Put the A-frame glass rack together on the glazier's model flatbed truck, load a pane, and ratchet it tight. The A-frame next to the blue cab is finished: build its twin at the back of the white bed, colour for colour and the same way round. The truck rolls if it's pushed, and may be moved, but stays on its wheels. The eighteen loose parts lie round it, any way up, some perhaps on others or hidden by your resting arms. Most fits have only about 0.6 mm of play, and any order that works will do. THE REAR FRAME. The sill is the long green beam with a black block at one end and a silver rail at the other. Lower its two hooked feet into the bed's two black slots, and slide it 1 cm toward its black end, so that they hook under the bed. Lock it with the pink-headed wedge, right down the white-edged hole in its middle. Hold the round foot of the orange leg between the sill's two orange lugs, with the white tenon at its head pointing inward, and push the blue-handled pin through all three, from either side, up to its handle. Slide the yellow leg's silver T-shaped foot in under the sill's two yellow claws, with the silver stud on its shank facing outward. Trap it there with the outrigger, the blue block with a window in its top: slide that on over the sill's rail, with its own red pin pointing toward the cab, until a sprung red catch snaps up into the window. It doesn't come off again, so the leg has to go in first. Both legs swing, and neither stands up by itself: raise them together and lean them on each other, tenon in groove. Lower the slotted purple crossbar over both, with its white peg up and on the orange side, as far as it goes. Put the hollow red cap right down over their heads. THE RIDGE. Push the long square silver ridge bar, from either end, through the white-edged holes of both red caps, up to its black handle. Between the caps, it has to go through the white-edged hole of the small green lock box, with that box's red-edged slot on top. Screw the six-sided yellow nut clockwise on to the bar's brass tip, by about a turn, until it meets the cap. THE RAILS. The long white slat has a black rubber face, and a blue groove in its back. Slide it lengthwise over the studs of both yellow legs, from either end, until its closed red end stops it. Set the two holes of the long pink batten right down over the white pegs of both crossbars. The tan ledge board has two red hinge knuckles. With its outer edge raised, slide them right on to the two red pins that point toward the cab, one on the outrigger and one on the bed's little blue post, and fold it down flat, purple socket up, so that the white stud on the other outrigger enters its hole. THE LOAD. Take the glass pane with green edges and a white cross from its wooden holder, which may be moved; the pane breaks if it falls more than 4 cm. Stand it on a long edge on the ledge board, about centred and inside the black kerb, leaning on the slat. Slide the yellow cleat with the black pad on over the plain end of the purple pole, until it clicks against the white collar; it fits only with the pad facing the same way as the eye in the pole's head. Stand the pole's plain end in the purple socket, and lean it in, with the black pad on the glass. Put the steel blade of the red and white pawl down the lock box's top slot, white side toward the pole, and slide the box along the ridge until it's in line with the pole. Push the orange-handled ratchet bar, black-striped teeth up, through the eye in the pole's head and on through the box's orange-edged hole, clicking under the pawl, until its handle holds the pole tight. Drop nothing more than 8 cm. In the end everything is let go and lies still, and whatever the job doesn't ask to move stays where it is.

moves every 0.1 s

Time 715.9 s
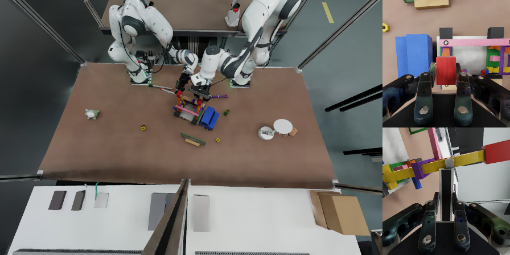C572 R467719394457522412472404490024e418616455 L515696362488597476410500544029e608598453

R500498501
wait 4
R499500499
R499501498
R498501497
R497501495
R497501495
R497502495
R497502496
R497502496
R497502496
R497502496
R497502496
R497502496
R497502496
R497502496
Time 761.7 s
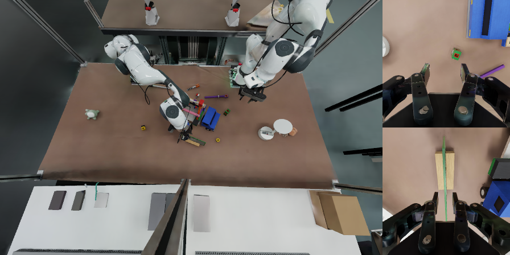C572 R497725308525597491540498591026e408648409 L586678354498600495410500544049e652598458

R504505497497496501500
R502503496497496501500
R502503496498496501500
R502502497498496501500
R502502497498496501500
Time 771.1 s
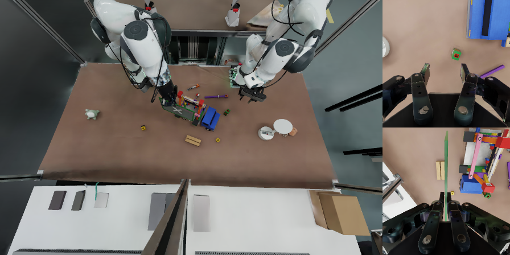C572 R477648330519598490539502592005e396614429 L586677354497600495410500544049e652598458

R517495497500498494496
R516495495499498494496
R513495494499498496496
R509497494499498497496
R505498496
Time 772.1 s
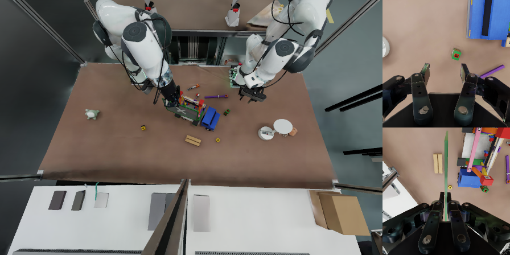C572 R482647329524597490537500593005e398616427 L586677354497600495410500544049e652598458

R498500501
R498500502
R499500502
R499500502
R499500502
R499500502
R499500502
R499500502
R499500502
R499500502
R499500502e499497503
R499500503500498501496e499497503
R500501505499495502496e500497503
R501501508499492503496e500498504
R502502512499489503496e501498504
R502502514498485504496e502498504
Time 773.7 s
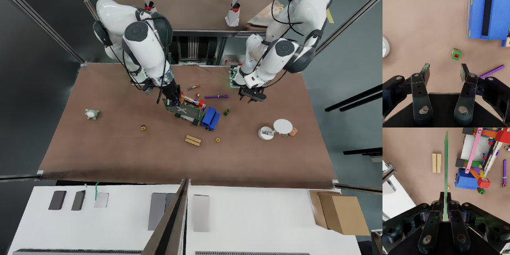C572 R483647330524597491531501595005e398616428 L586677354497600495410500544049e652598458

R502503516498482505496e502498505
R502503519498479506496e503498505
R502503521498477506496e503498505
R502503522498475506496e504498506
R502502523497472507496e504498506
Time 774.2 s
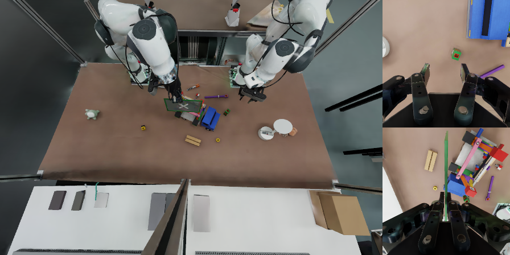C572 R485649336522597496503504600005e399616429 L586677354497600495410500544049e652598458

R502502525497470507496e505499506
R502502525497468507496e505499506
R502502526497467507496e506499506
R501502526497465507496e506500506
R500502526497464507496e507500506
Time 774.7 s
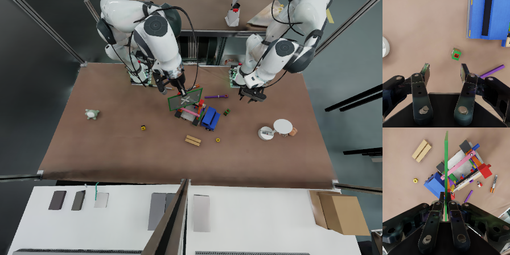C572 R489650348517599503457505590005e401616431 L586677354497600495410500544049e652598458

R500501526497462507496e507501506
R499501526497462507496e508501506
R498500525497461507496e508501506
R498500525497460507496e509502506
R497499524497460507496e509502506
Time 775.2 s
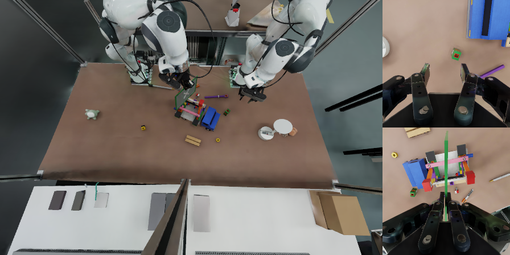C572 R491651361509599510417502556005e404615433 L586677354497600495410500544049e652598458

R497499523497459506496e509502506
R497499522497459505496e509502506
R496499522498460505496e509502506
R495499522499460505496e509503506
R493498522499461505496e509503506
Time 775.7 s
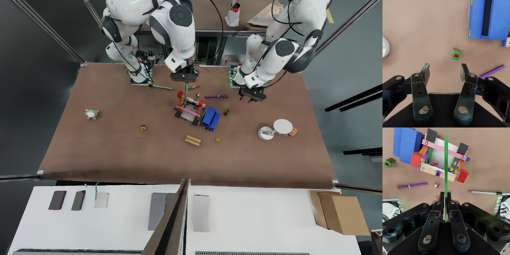C572 R492652372501599514400501504005e406615436 L586677354497600495410500544049e652598458

R493498521499461505496e509503506
R493497519500462505496e509503505
R492497519500463504496e509504505
R493497518501464504496e509504505
R494497516501466504496e509504504
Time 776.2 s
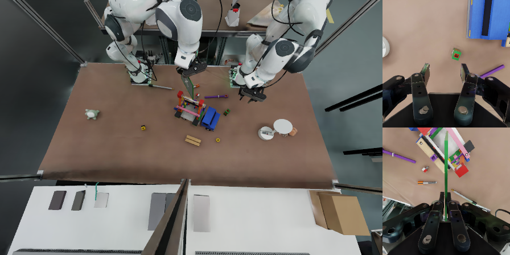C572 R491652383493598517411501455005e408615439 L586677354497600495410500544049e652598458

R493497515501468504496e509504504
R494497513501470503496e509505504
R495498511501471503496e509505503
R494498509501473503496e509505503
R494498508501476503496e508505502
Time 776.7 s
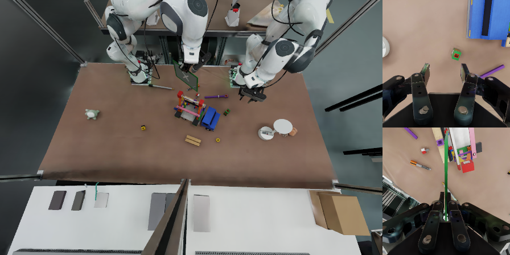C572 R491651391486597519435505425005e410615441 L586677354497600495410500544049e652598458

R494497506500478503496e508505502
R494498504500481503496e508505502
R495498502500484503496e508505501
R495498501499487503496e507505501
R495498498498490503496e507505500
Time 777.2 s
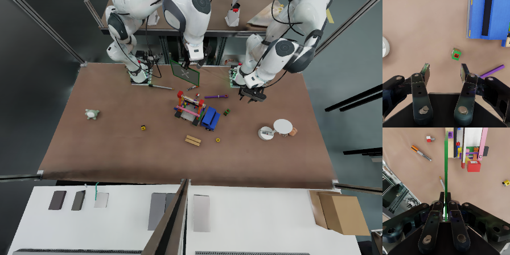C572 R490651395482596520453509412005e410615442 L586677354497600495410500544049e652598458

R496499495497493503496e506505499
R496499493497496503496e506505499
R496499493497498503496
R496499492496499503496
R497499492496500503496
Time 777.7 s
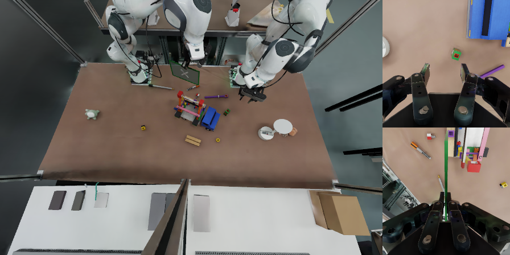C572 R489651395480596518457509410005e411615442 L586677354497600495410500544049e652598458

R498499493497500502496
R500500495
R501502496
R502503497
R501502498
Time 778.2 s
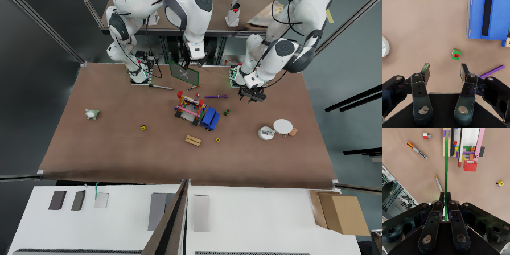C572 R489650394479596516457506410005e411616442 L586677354497600495410500544049e652598458

hold
hold
hold
hold
hold
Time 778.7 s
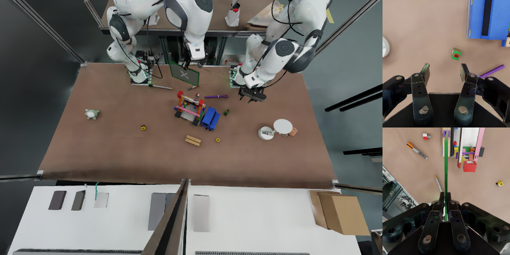C572 R489651393479596516457506410005e412617442 L586677354497600495410500544049e652598458

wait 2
R504514498
R509528495
R511533494
R513542492
R514546492
R512540493
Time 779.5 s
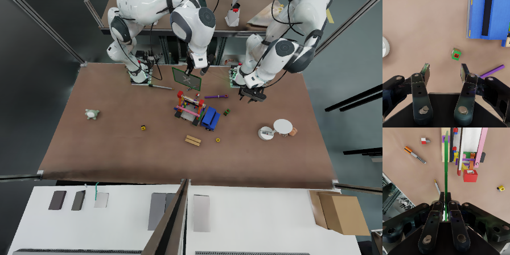C572 R493660391479596517457506410005e413618441 L586677354497600495410500544049e652598458

R512541493
R512542493
R511537493
R511540493
R512542492
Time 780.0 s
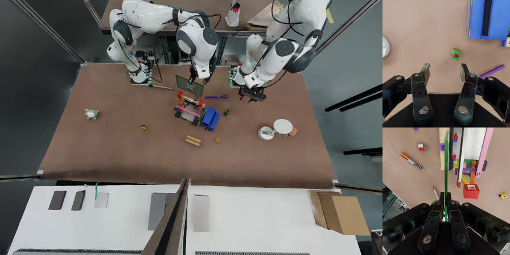C572 R498674388478596517457506410005e415620440 L586677354497600495410500544049e652598458

R511537493
R512540493
R513542492
R512537493
R512540493
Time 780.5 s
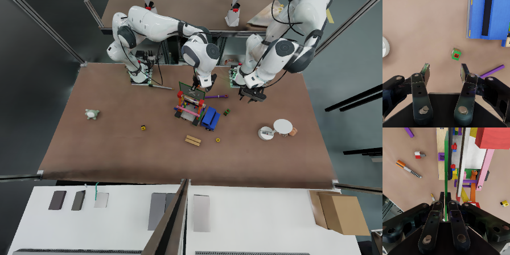C572 R503690385478596517457506410005e419625438 L586677354497600495410500544049e652598458

R512539493
R512537493
R508526495
R505521496
R502517496
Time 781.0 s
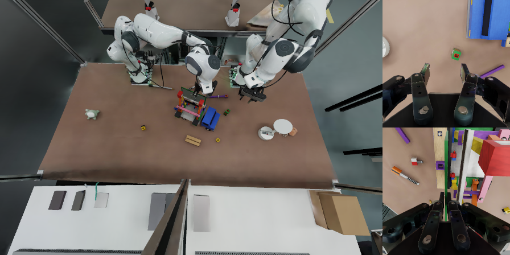C572 R505701383478596517458506410005e422629436 L586677354497600495410500544049e652598458

R501516496
R499517496
R498517497
R498514499
R498513499
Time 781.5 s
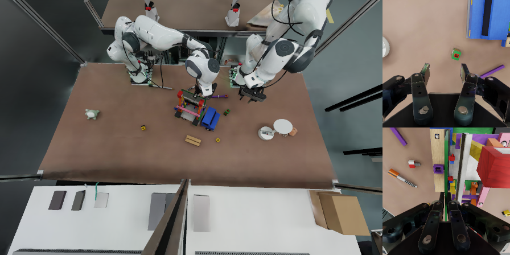C572 R506705382478596516458506410005e422630435 L586677354497600495410500544049e652598458

R499512499
R498513499
R498514499
R498512499
R498509499
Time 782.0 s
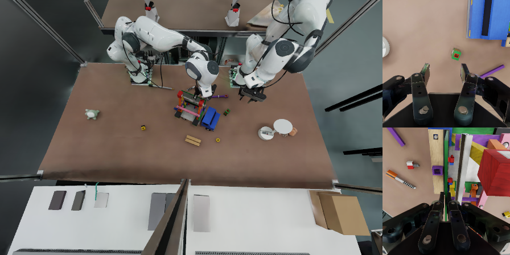C572 R505708381478596516458506410005e422630435 L586677354497600495410500544049e652598458

R499506500
R499505500
R499505500
R499505500
R498504500
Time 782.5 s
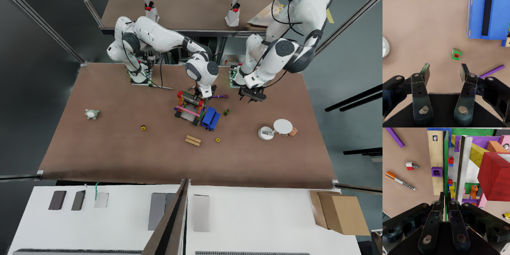C572 R506709381478596516458505410005e422630435 L586677354497600495410500544049e652598458

R498501501
R498499502
R498497502
R499496503
R499496503
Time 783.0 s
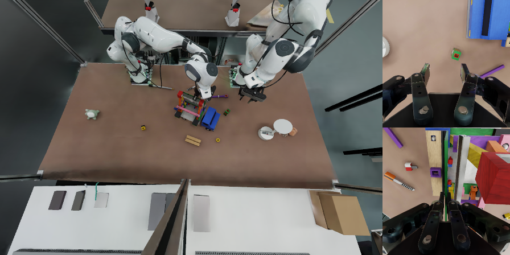C572 R505710381479596516457505410005e421630435 L586677354497600495410500544049e652598458

R500497503
R500498503
R500500502
hold
hold
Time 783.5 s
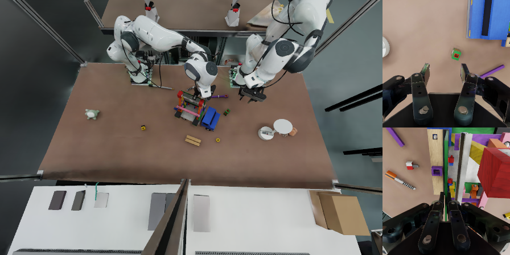C572 R505709381479596516458506410005e421629435 L586677354497600495410500544049e652598458

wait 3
R502502499502500501496
R502505497505500501496
R502505497505500501496
R503505497505499501496
R506504497504499500496
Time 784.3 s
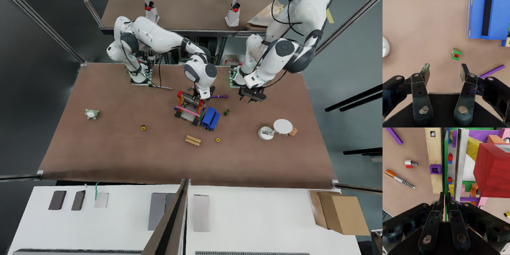C572 R503710381478596518457507410005e421630434 L586677354497600495410500544049e652598458

R508503499503499500496
R508503500503499500496
R508502500503498500496
R509502498
R510498496
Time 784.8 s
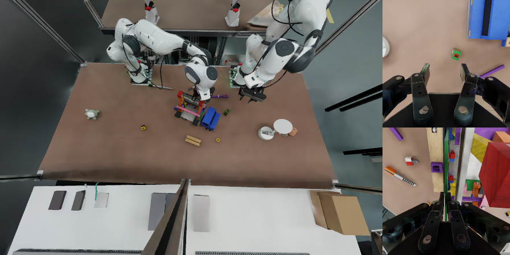C572 R503712382476595521457509410005e422632433 L586677354497600495410500544049e652598458

R511496494499500497496
R508496495
R505496496
R502495497
R500495498
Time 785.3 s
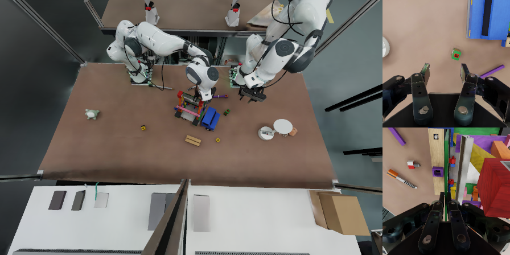C572 R505712381478595521458510410005e423635432 L586677354497600495410500544049e652598458

R499496498
R498497499
R498498500
R498498501
R498498502
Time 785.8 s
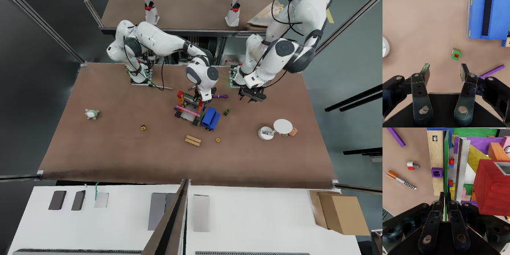C572 R506711380478595520458510410005e423635432 L586677354497600495410500544049e652598458

R498498502
R498498502
R498498502
R498499502
R497500502
R497501502
R497501502
